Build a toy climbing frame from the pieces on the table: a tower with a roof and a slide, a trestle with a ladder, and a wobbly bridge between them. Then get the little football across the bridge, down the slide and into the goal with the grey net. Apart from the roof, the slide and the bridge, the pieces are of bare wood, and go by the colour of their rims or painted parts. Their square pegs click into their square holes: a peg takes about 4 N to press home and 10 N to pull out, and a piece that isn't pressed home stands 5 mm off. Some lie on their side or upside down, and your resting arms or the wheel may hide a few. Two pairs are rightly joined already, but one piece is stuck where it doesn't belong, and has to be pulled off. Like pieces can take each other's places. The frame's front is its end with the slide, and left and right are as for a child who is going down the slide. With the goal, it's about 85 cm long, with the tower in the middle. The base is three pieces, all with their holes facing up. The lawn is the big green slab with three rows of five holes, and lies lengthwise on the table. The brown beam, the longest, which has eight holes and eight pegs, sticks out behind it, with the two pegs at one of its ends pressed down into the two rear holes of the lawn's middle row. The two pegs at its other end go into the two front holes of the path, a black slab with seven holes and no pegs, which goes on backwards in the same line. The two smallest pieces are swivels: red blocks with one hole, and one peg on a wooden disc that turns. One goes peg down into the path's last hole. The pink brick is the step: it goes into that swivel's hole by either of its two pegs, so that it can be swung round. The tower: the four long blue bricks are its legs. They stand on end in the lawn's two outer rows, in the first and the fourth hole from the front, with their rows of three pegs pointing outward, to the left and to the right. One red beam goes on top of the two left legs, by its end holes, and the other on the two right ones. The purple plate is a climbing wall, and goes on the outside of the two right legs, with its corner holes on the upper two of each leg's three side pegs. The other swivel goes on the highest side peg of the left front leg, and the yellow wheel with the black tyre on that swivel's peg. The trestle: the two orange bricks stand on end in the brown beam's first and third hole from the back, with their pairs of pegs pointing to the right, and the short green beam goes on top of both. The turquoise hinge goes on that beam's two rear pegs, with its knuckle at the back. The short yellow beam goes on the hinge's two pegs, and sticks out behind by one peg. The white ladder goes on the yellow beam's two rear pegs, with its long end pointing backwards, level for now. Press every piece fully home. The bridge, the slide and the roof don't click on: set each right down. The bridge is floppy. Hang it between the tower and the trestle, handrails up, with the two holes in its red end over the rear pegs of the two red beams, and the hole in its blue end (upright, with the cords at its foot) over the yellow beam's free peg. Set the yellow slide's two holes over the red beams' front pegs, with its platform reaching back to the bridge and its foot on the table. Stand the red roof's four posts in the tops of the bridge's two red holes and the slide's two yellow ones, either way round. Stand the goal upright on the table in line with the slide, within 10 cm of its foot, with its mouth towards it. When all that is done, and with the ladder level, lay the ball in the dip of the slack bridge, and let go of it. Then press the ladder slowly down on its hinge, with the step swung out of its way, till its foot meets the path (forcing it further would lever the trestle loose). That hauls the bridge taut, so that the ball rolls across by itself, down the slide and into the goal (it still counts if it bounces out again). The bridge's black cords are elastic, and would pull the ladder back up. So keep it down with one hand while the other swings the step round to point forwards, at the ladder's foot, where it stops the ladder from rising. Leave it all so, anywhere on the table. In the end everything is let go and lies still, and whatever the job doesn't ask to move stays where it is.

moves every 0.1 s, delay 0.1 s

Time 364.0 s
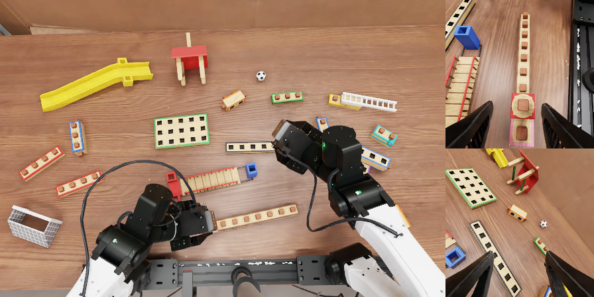C570 R535671326455549575559454566053 L490695274570569517521504402054

R531520518499523498500 L499513494496500501500
R522523506496515498500 L499513493496500502500
R515523500494510498500 L499510494497500501500
R512521499495507498500 L499505497
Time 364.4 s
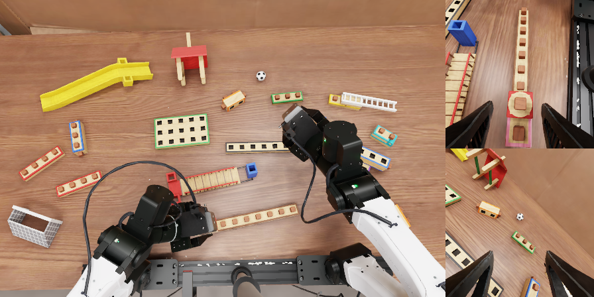C570 R542670333470545584570451551053 L490697273570570516521501402054

R510521498495506498500 L499503499
R509521498495505498500
R507517498496504498500
R504509499498503499500
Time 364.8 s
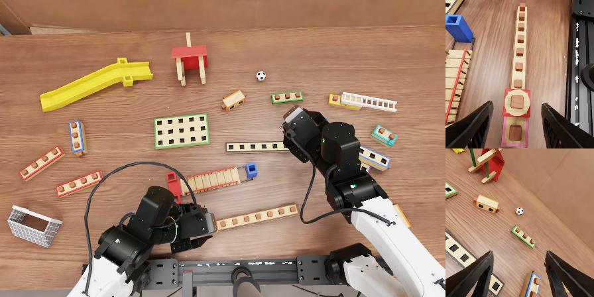C570 R543674333473547584572452550053 L490698273569571515521500402054

R502504500
R500502500
hold
hold
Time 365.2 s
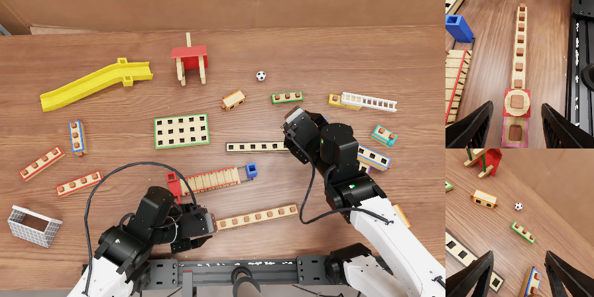C570 R545675333476549584573452549053 L490698273569570515521500402054

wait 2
R487512480494488500500 L501501501
R475524460488477500500 L501502501
R465531444485467500500 L501504500
R457526440487461502500 L501506499
